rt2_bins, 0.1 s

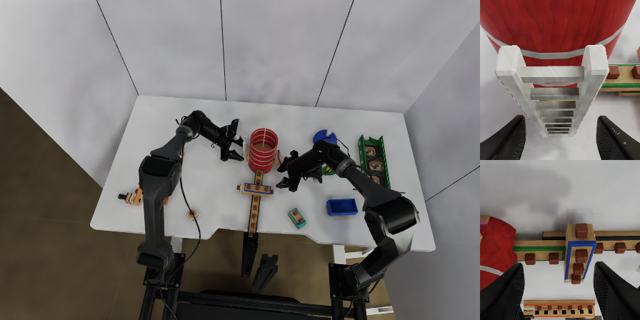R 295 -66 100, 0 49 -87, -100 5 2, 54. L 404 78 79, -6 -72 -69, -100 9 0, 54. Camera -149 49 993, 49 3 -87, 7 -100 1

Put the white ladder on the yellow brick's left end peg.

0 126 132 122 128 129 128 112 128 128 128 128 128 128 114
